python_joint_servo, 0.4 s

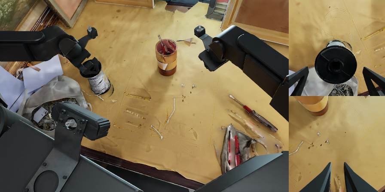R joints -91 35 100 -89 -85 7 65, 623 -121 167, 21 20 -96, 87 -48 9, 23. L joints 92 -71 -102 131 92 42 -65, 450 288 164, 22 -8 -97, -30 -95 1, 99. Torso joints 20. Base. Camera 169 -177 759, 37 31 -88, 47 -88 -11
right.servo_j([-1.589, 0.618, 1.739, -1.555, -1.480, 0.115, 1.126])
right.gripper.move(0.023)
left.servo_j([1.600, -1.230, -1.777, 2.278, 1.601, 0.735, -1.143])
left.gripper.move(0.099)
torso.move(0.020)
base.move(0.000, 0.000, 0.000)

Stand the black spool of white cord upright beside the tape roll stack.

right.servo_j([-1.589, 0.624, 1.812, -1.468, -1.475, 0.259, 1.216])
right.gripper.move(0.022)
left.servo_j([1.581, -1.230, -1.786, 2.278, 1.594, 0.735, -1.118])
left.gripper.move(0.100)
